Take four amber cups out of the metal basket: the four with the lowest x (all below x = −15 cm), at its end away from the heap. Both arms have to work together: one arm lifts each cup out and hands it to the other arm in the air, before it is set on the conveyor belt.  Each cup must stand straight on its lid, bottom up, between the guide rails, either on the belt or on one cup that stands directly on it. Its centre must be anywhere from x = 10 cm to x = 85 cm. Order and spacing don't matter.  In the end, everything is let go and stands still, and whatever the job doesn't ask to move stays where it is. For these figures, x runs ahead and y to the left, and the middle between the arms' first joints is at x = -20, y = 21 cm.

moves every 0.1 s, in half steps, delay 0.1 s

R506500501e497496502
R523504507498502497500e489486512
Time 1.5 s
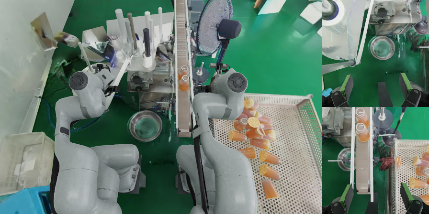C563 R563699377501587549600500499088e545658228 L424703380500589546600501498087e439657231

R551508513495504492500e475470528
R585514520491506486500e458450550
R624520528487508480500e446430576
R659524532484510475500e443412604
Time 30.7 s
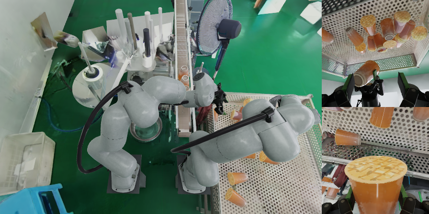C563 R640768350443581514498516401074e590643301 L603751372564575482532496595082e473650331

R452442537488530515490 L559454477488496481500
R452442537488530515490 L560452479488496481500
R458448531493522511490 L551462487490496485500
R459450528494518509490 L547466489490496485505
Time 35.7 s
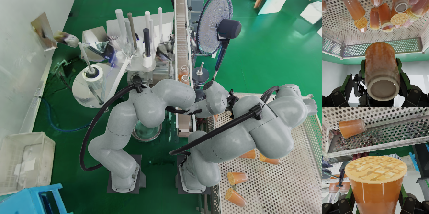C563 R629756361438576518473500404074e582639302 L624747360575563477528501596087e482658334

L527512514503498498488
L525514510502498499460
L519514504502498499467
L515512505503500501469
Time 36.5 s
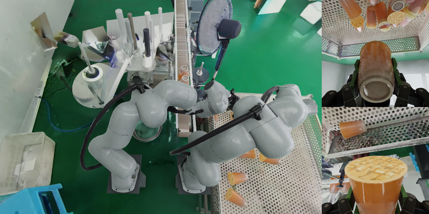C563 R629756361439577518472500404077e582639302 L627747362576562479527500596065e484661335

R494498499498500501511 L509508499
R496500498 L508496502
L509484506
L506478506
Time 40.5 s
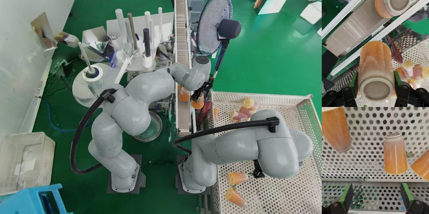C563 R639802290475597503497502400088e589642288 L556747393511599498562495578065e464640320

R493554455498484489500 L442516508503514517490
R491552463499484491500 L449522506501512513490
R493550469499484491500 L455524504501512509490
R493550469498484489500 L455526504500512507490
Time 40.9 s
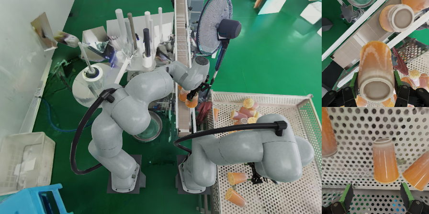C563 R638810282479598501500501400088e594645286 L549750395503600500564498576065e464640321

R492540476499486491500 L464520503499512506490
R491540482500488493500 L470520505499510503490
R493536488501488494500 L476518508501510502490
R494534490501488494500 L478520509500510500490
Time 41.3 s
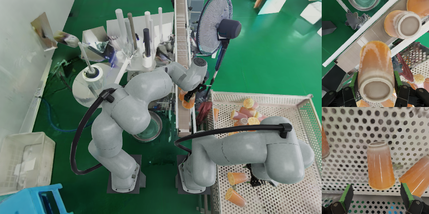C563 R637814279483598500503500400088e598648285 L545753395500600499565501576065e463640321

R492534491500488496500 L479520508500510500490
R492532491500490496500 L479520508500510500490
R492532491500490496500 L482520509500510500490
R495532492500488496500 L482520509500512500490
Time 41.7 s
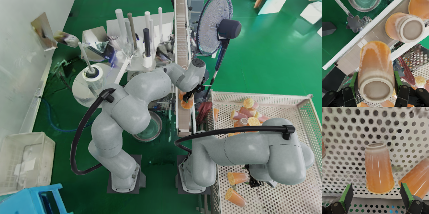C563 R637818278484599499503500400088e600650284 L543755396500600500565501576065e463640321

R496528493500488496500 L482518509500512500490
R495522496501488497500 L485514510500510500490
R498516497501490497500 L489512509500510500490
R499512498501490497500 L491510508500510500490
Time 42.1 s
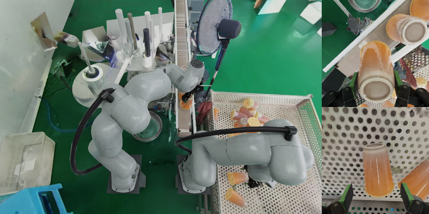C563 R636820277484599499504500400088e602652284 L542756396499600500565501576065e463640321

R501512497501490497500 L491508508500510500490
R501512497501490497500 L491508508500510500490
R499510498501492497500 L493508507499508498490
R496508498 L494506506
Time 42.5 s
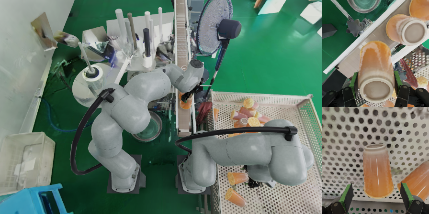C563 R636820277485599499507500400088e603652284 L541757396499600500567501574065e463640321

R497506499 L499504503
hold
L505502497
L505502497
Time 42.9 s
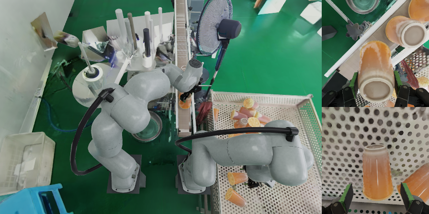C563 R636822277485599499508500400088e604653284 L540757397499600500568500573065e463640322

L505500497
L505500497
L505498497
L505498497
L505498497
L505498497
L503498498
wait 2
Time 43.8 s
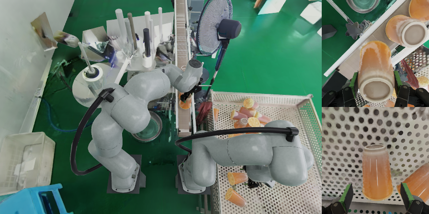C563 R636822277486599499508500400088e604654284 L540758397500600499568501573065e463641322

hold
R491522501500498500500 L504504500
R483546499500496500500 L506512499
R479572497500494500500 L506530499
R476594496501494502500 L503550498
R480608494 L502566499
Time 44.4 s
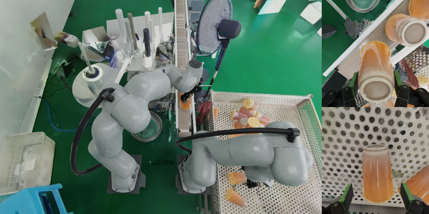C563 R634827277487599499510500401088e607658283 L541760397501600499568500573065e464641323

R486614492 L499574498
R499590491 L496574498
R506564491 L494572499
R509538492 L493556500
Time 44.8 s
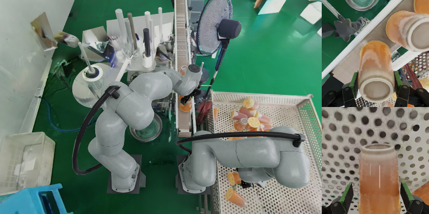C563 R631838277486599499511501401088e614666282 L542770397501600498568501573065e466644327

R512522493 L491540501
R510514494498500501460 L491524501
R506512494498500501460 L489512502
R500512496498500501460 L489506502
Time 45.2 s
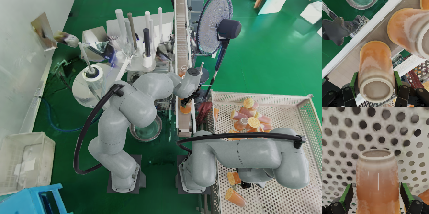C563 R632840277486599499512501401080e616669282 L542775396502600497568501573065e468646329

R494510499499500503467 L488504500505500504490
R497480499499500503467 L488504500505500504490
R500450500498500501467 L488504500505500504490
R502420499 L488504500
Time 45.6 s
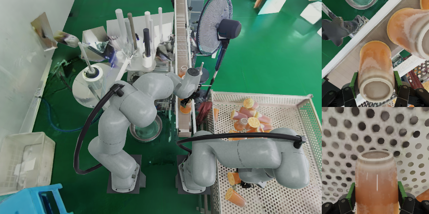C563 R632840276486599499512501401073e616668282 L543775397502600498568500573065e468646329

R503418501 L488504500
R499396510505486504490 L487504499502500503518
R492380517512472504490 L487504499502498503518
R483374530519462504490 L487462499501498502518
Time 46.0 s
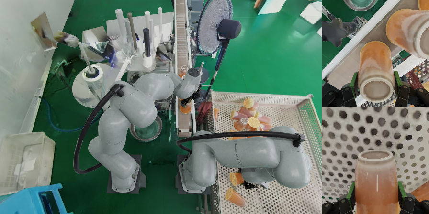C563 R635833276485599499518502402073e611662281 L542776397501600499569500572070e468646328

R478370537524456504490 L491418496500498500512
R471374544525454503490 L510388486497500499500
R469380548524452501490 L522374472492502498500
R464390556523452500490 L545404460484504493500
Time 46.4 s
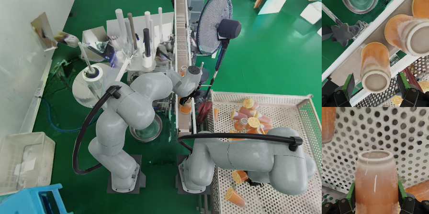C563 R635819282482598509540515410073e601652276 L541765398500600502569499573083e466643325

R462400559523452500490 L565442450476506489500
R461404562522452498490 L579478446470510486500
R461408562522454498490 L585500447466512484500
R462410559521454496490 L588506452465514482500
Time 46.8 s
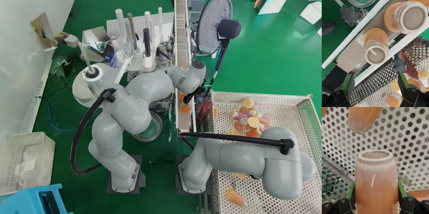C563 R633810291480596517559526423073e592646274 L547756392503600496569501572083e464641322

R461410558521454496490 L591508457467516481500
R461412555520454494490 L595506459466516479500
R461412551521454492490 L595504459466516479500
R462414548520454490490 L595500459465516477500
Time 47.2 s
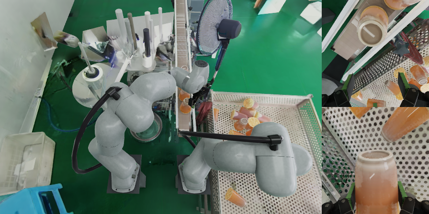C563 R630799304477593528578535448073e583640278 L558757384510598483573504568083e468644325

R462416548520454490490 L595498459463516476500
R460418546519454488490 L595498459465514475500
R462420548519456488490 L596496461465514475500
R463422547518456487490 L595494459465514475500
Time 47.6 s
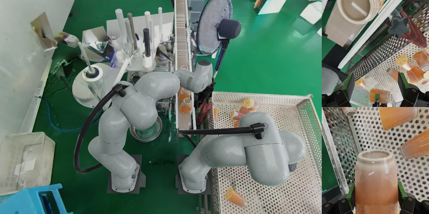C563 R628790312475590536588536470073e575635284 L567758379515595473576506564083e471647328

R464424548519456486490 L597492458464516473500
R466424552521458484490 L597486458465514470500
R467424556522458482490 L598482460465514470500
R468424558522458482490 L596474461465514470500
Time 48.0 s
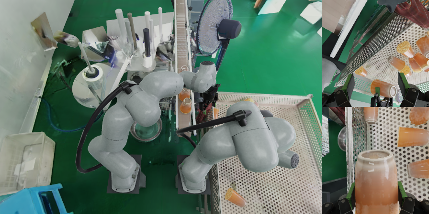C563 R624780322472586543595532499073e565633294 L578758372521589461580507560083e474652333

R471424559522458479490 L594466462465514470500
R471422559524460478490 L596454461465514467500
R473422559527462479490 L598444460465512467500
R476426555525466480490 L598436460465512467500
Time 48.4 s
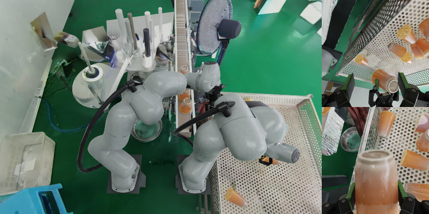C563 R621772331470582548595522522073e558632300 L587756367526584452583507556083e477657336

R479432549522470482490 L598430460469510470500
R483440544520476483490 L591430464472510470500
R488450534515484486490 L574442475475508475500
R490454530511488488490 L564448478476508477505
